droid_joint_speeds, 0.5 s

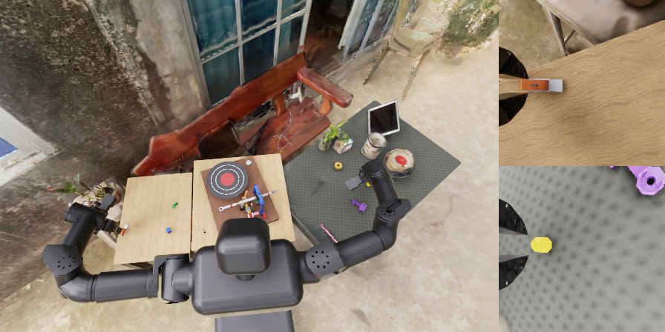R joints -88 -75 109 -61 29 -15 54, 439 -707 60, 14 -45 -88, 95 30 0, 22. L joints -12 107 -35 -95 62 51 -38, 286 625 76, 3 -2 -100, -35 -94 1, 16. Camera -93 -20 1300, 49 -3 -87, -9 -100 -2

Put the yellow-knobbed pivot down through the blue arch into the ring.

[0.00, 0.00, 0.00, 0.00, 0.00, 0.00, 0.00, 0.75, -0.01, 0.01, -0.02, -0.01, 0.03, 0.00, 0.02, 0.84]
